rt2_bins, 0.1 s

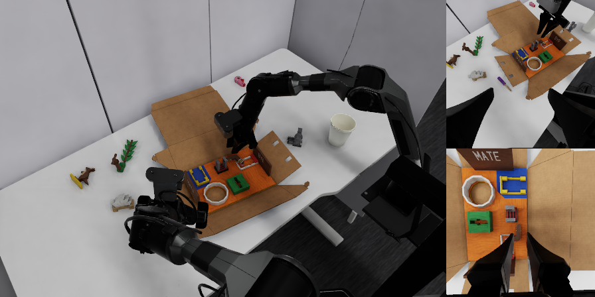R 396 -24 69, 8 33 -94, 98 -21 1, 23. L 268 243 170, 45 -46 -77, -71 -70 0, 100. Camera -128 424 879, 51 -40 -76, -62 -79 0

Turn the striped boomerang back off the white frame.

0 128 130 124 128 128 128 197 128 128 128 128 128 128 0
